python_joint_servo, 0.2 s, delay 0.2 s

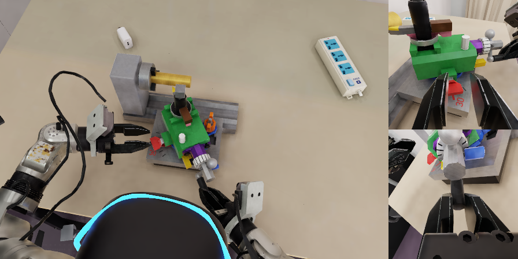R joints -10 -52 41 -31 79 8 -6, 233 -8 74, 57 77 -30, 47 -60 -64, 15. L joints -22 53 -9 6 -45 7 -64, 292 140 121, 39 -90 -21, -92 -40 3, 26. Camera 46 -38 710, 44 13 -89, 28 -96 0
right.servo_j([-0.176, -0.900, 0.722, -0.539, 1.382, 0.140, -0.102])
right.gripper.move(0.015)
left.servo_j([-0.377, 0.932, -0.160, 0.112, -0.778, 0.124, -1.111])
left.gripper.move(0.026)

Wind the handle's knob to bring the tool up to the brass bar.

right.servo_j([-0.194, -0.889, 0.727, -0.638, 1.405, 0.167, -0.211])
right.gripper.move(0.000)
